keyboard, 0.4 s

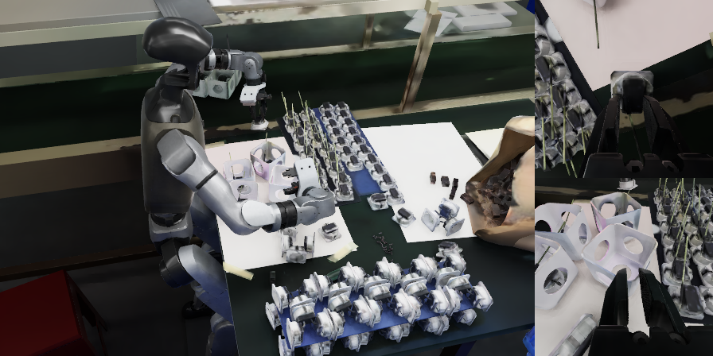R 80 850 876, -27 45 85, 95 -2 32, 11. L -24 862 1189, 12 95 -28, -96 18 22, 22. Camera 933, 0 69 73, 100 -1 0

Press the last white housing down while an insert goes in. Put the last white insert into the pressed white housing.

R> d1 x1 L> d38 r3 s29 l1 x13
